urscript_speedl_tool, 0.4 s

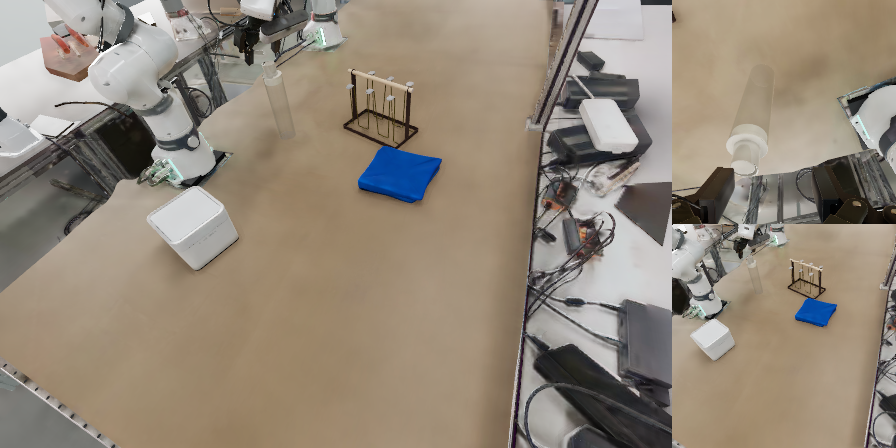R -239 341 904, -33 86 40, -76 1 -65, 64. Camera 645, -9 76 65, 99 11 0

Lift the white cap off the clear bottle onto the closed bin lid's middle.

speedl(in_tool([-0.021, -0.052, 0.029, 0.01, -0.08, 0.03]), a=5)
rq_move(0)
